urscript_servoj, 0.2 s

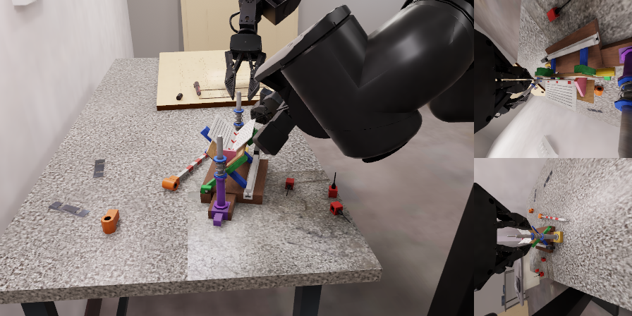R joints -117 -60 146 -104 124 7 -39, 402 -168 164, -3 70 -71, -100 -4 0, 37. L joints -63 44 -101 -141 -162 -52 -16, 346 -71 153, 52 -69 -51, 72 3 69, 2. Camera 242 755 499, 16 -86 -48, -98 -18 0
servoj([-2.0335, -1.0519, 2.5426, -1.8104, 2.1631, 0.1156, -0.6790]) # right
rq_move(164) # right
servoj([-1.0912, 0.7766, -1.7582, -2.4589, -2.8318, -0.9044, -0.2771]) # left
rq_move(251) # left

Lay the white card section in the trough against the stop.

rq_move(162) # right
servoj([-1.1321, 0.7687, -1.8054, -2.4315, -2.8309, -0.8638, -0.2994]) # left
rq_move(255) # left
